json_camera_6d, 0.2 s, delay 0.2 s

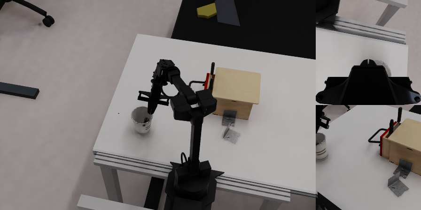R -22 15 1219, -22 88 42, -97 -20 -10, 2. Camera 1118, -1 -62 -79
{"arm": {"position": [-0.022, 0.015, 1.219], "rotation": [0.006, 0.431, -0.902, -0.975, -0.199, -0.101], "gripper": 0.002}}

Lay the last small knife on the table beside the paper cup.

{"arm": {"position": [-0.022, -0.033, 1.163], "rotation": [0.000, 0.457, -0.890, -0.973, -0.204, -0.105], "gripper": 0.000}}
